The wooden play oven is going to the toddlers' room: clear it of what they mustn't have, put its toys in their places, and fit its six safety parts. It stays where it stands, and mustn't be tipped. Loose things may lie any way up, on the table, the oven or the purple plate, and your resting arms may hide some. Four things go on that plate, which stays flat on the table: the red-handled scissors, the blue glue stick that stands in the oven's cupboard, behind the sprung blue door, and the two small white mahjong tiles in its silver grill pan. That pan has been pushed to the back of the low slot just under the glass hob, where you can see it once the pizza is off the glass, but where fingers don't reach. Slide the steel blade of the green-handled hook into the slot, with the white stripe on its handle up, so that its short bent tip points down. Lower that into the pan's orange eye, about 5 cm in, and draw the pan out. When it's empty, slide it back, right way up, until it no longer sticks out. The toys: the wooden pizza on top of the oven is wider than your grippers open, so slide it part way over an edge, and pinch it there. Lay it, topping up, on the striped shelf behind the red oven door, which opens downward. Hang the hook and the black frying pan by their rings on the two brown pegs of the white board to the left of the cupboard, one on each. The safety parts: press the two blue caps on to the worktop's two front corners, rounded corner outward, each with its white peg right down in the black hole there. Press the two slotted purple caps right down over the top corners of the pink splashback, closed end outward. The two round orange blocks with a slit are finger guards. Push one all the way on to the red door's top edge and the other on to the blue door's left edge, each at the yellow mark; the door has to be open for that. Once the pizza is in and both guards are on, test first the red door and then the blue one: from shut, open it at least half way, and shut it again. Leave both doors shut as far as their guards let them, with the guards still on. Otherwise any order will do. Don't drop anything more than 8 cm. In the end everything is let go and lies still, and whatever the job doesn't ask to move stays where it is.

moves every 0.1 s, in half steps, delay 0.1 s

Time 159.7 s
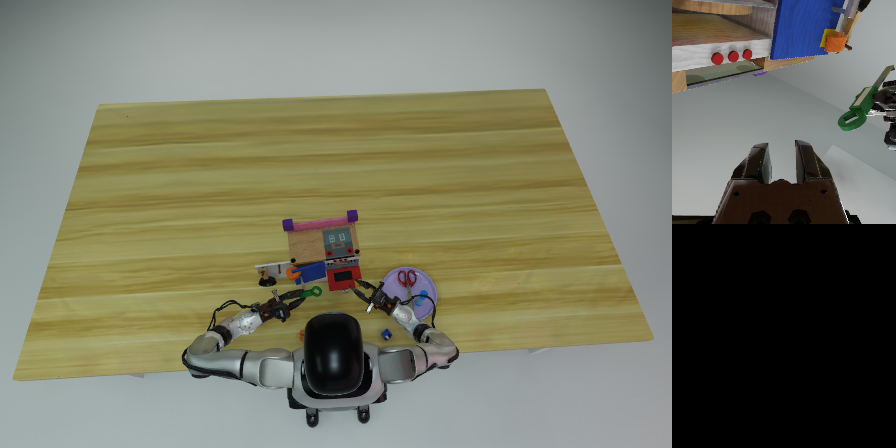C563 R512769340418468548447509416018e568762291 L481768336589510544474433570014e421739288

R519456475471490561506 L585412558566530503490
R515466479478492549507 L565430553554524505490
R513472483480494541505 L552442549546518504490
R509482486487496529506 L532456534532512504490
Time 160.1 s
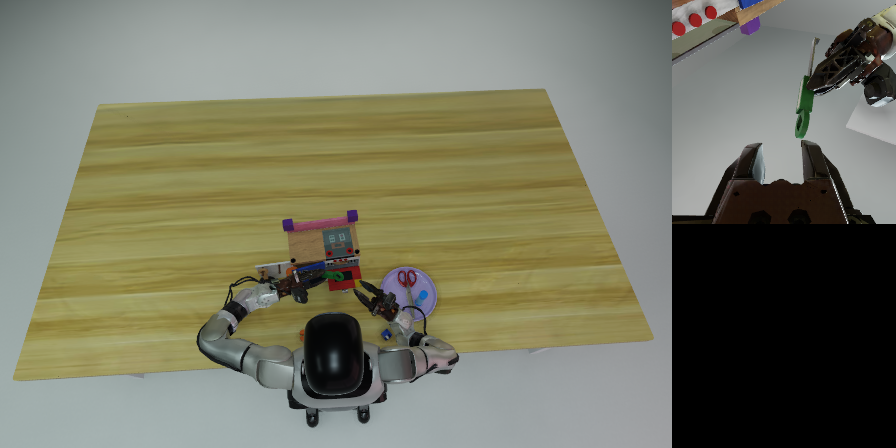C563 R516762336430450551453479414028e568763288 L495756345596500528486412545014e426744299

R505488488489496519500 L525464523524508501490
R492488500494496510500 L511474513514504499490
R484486507496496506500 L508478506508502496490
R465476522 L504482502506502496490
